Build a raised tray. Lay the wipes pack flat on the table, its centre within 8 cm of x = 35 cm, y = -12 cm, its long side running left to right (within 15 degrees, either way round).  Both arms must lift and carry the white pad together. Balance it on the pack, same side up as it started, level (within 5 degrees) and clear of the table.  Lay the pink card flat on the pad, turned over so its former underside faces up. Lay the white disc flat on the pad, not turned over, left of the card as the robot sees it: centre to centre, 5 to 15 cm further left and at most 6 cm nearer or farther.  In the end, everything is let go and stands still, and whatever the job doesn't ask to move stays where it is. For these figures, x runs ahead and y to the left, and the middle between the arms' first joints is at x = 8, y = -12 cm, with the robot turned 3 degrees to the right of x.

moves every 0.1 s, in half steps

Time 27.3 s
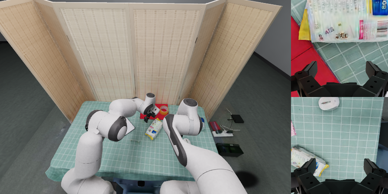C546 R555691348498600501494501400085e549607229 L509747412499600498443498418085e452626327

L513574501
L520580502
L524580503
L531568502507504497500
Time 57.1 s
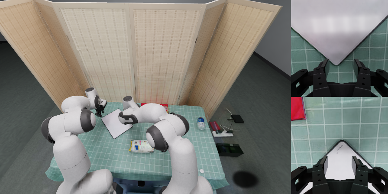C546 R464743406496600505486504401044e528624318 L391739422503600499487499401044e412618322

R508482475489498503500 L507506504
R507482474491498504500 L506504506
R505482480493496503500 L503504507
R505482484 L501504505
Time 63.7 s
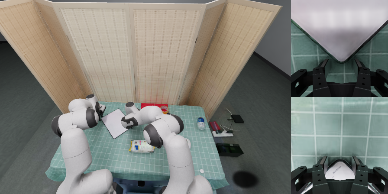C546 R468763405499600500491500400044e524634325 L380763427500600500488500401044e408633335

R483500501 L530502492
R480500502 L537502489
R481500500 L537502489
R481502500 L541504490
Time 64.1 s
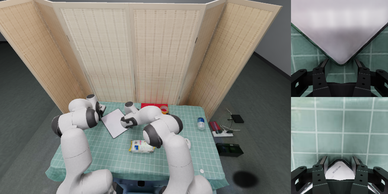C546 R467763406499600501491501400044e524634325 L380763427500600500488500401044e408633335

R479502499 L545504487
R479502499 L545504487
R479502499 L545504487
R479502499 L545504487
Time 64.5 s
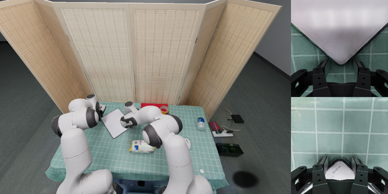C546 R467763406500600500491500400044e523635325 L380763427499600500488500401044e408633335

R479502499 L545504487
R479502499 L545504487
R479502499 L545504487
R479502499 L545504487
R479502499 L545504487
R477502500 L548502487
R474502501 L550502486
R468500502 L556500485
R466498503 L559498484
R461490502500502504500 L562490481499496495500
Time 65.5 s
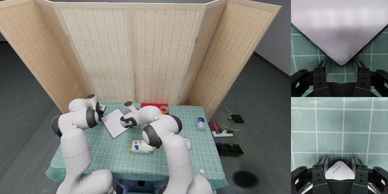C546 R467763406501600500490500400044e523635325 L380763427499600501489501401044e408632335

R458484503500502507500 L566484479498496492500
R456468504502502508500 L569470478497496489500
R452454506501502510500 L572454478497496489500
R453426504502502513500 L572426478497496486500
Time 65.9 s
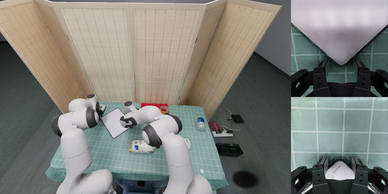C546 R467763406501600500490500400044e523635325 L380762428499600501489501401044e408632334

R453398504501502514500 L572400473496496484500
R454378498501502514500 L574388470493496484500
R457368493499502513500 L575384464491498483500
R458382489498502511500 L578404460490498485500
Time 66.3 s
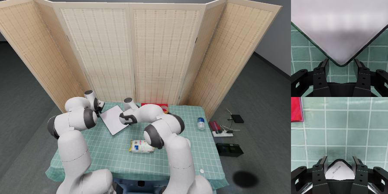C546 R466751408500600501490501401044e525631323 L379749430499600504489504401044e409627330

R460402485498502511500 L579424459490498485500
R458432484498502511500 L578454456490498485500
R458454484497502512500 L579474454489498484500
R459466483497502512500 L579484454489498484500
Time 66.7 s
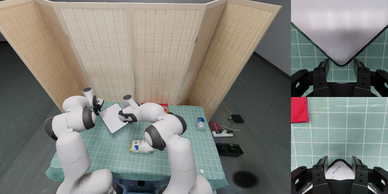C546 R466745408500600501490501401044e526628320 L379743430499600504489504401044e409624328

R459470483497502512500 L579486454489498484500
R458470484497500512500 L580486457489498484500
R458468484497500512500 L579484459490498485500
R458468484497502512500 L579484459490498485500
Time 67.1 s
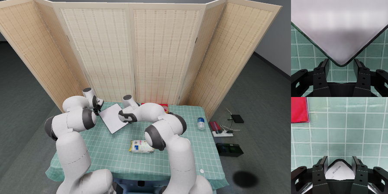C546 R466745408500600501490501401044e526628320 L379743430499600504490504401044e409624327

R457468486497502512500 L579484459490498485500
R465466481497500512500 L584482453490498485500
R472466476497500512500 L589480449490498485500
R487460467499500513500 L602474435490496485500
R499454460500498512500 L612470422490494485500
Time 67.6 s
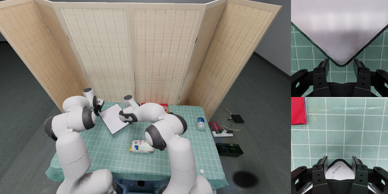C546 R468746407500600500491500400044e527627320 L381743428500600503490503401044e410623327

R516444446500496512500 L626462407492492486500
R504444454502498513500 L614464415492494486500
R511442446503496514500 L621460407493492489500
R495448457503498514500 L606466421495494490500
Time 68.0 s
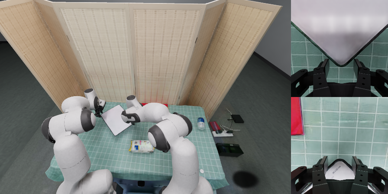C546 R475743402501600498493498400044e530622316 L387741422501600501492502400044e412618322

R505450449503496514500 L614466412495492490500
R512450444503496514500 L623466404496492491500
R501456452505496515500 L613472414496492491500
R492458458505498515500 L605474423496494491500
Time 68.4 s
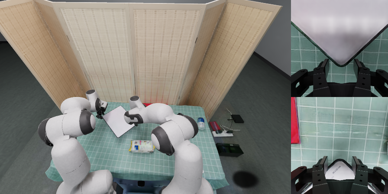C546 R482740398500600498495498400044e534617312 L394738416501600501494501400044e415614317

R498458452505496515500 L609474416496492491500
R508460444503496514500 L618476405496492491500
R499462451504496512500 L611478415496492491500
R492464458504498512500 L605480423496492491500
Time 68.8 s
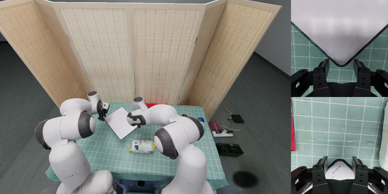C546 R488739393500600498497497400044e536613307 L400737410501600501496501400044e418610312

R496464453504496512500 L608480418497492489500
R507468446504494512500 L618482405497490489500
R504470446504496512500 L616484408496490491500
R513470440504494512500 L624484402498490492500
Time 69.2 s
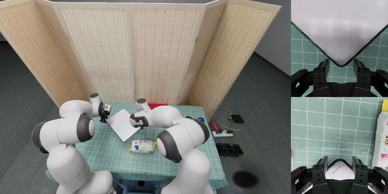C546 R495738389500600497499497400044e539610303 L406737403502600501498501400044e420607307

R517470436506494513500 L629484398498490492500
R501470447507496511500 L614484412498492492500
R488472453505496510500 L600484422498492492500
R492472451505496510500 L603484417498492492500
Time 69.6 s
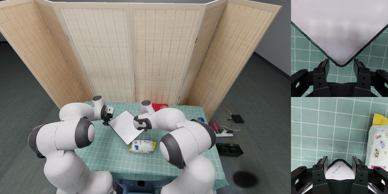C546 R502738384499600497500497400044e541607298 L413736397502600501500501400044e422605301

R502474445505494510500 L614486407498490492500
R501476447505494510500 L614488412498490492500
R509474442505494510500 L623488404500490493500
R514474438507492509500 L626486398500488493500
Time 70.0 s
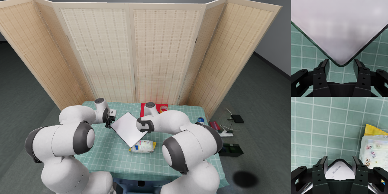C546 R509738378499600496503496400044e543605292 L420736389502600500502500400044e424603296

R498474450507494509500 L611486413500490493500
R486476457507494509500 L599486424500492493500
R488476453508494510500 L601486421500490493500
R500478446507494511500 L615490410500490493500
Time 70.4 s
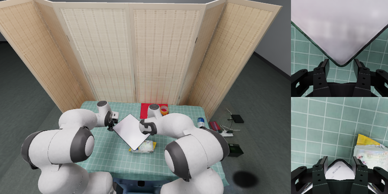C546 R516737374498600497505497400044e544603287 L426736382502600500505500400044e426601290

R499480448507494509500 L613490414500490493500
R507480441507492509500 L621490407500490493500
R511478439507492509500 L622488401500488493500
R498480445507492509500 L612488411500490493500
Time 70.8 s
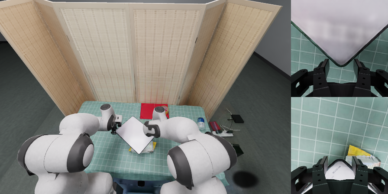C546 R524737368498600496508496400044e546601281 L435736374503600500507500400044e428600284

R503484441507492509500 L615494406501488494500
R507492439508492507500 L616500404501488494500
R494492448508492507500 L604502416501490494500
R498506445506492506500 L605514414501490494500
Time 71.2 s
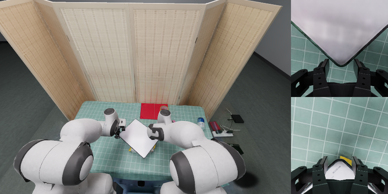C546 R533738362498600497511497401044e547600276 L443737366503600500510500401044e430599278

R501516444505492508500 L605524414501490494500
R488514453505494508500 L594520426501490494500
R487520455505494508500 L591526431501492494500
R483522459506494506500 L585526437501492494500
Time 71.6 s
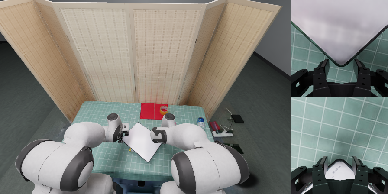C546 R538742358497600497513497401044e548600275 L449741359503600500513500401044e431599276

R481524461506496506500 L582528442501492494500
R476518467503496507500 L575522449500494496500
R473518472503496507500 L571522456500494496500
R469518477501496505500 L569520462499494495500
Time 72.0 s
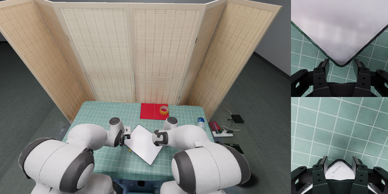C546 R542746354497600498515499401044e549600275 L453746354503600501514501401044e432599277

R470518480 L567520466499494495500
R468516479 L564518466499494495500
R468516479 L563516468500496496500
R468514479 L563514468
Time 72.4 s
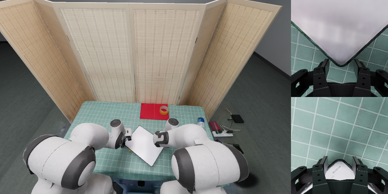C546 R544748353496600498515499401044e549600277 L455748352504600501515501401044e433600279

R468512479 L563512468
R468510479 L563510468
R465506481 L559506472
R461502484 L557502476
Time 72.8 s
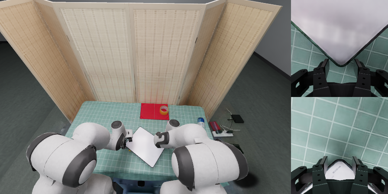C546 R546750352496600498516499401044e549600278 L456750351504600501516501401044e433600281

R457500486 L553498478
R457498486 L552498480
R457498486 L552496480
R457498486 L552498480
R457498486 L553498478
R457498486 L553498478
R461502484 L549500476
R465504481 L549502473
R469508477 L546504469
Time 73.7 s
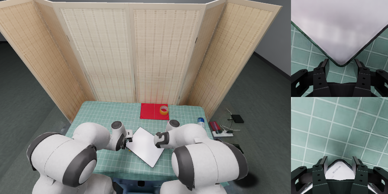C546 R546750351496600498516499401044e550600278 L456751350504600501516501401044e433600281

R473510475 L541506466
R478508475501498503500 L536506468499496497500
R481506477 L527504470
R488504481503500499500 L520502475499498502500
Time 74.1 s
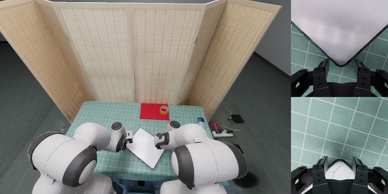C546 R546751350496600498516499401044e550600279 L457752349504600501516500401044e434600281

R495502485 L512500477
R502500485502500497500 L504498477498498503500
R507500485 L496498479
R509498485501500494514 L492498479499498506514
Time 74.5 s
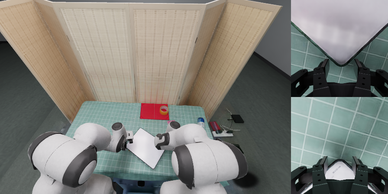C546 R547752350497600499517500401044e550600279 L457752348504600501516500401044e434600281

R512498484501502494514 L487496478499496506514
R513488482501502494524 L485488479498496508524
R513480482500504496515 L480478479499494506516
R511460481500504496520 L479458480497494505520
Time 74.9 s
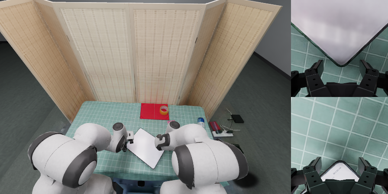C546 R548751351498600500518501402070e550600278 L458751348502600501515501401067e434600280

R510442480499504497512 L480440479497494505514
R519450504 L489418479497500505508
R528462531 L497404482498504503500
R537480555 L504396481499510502500
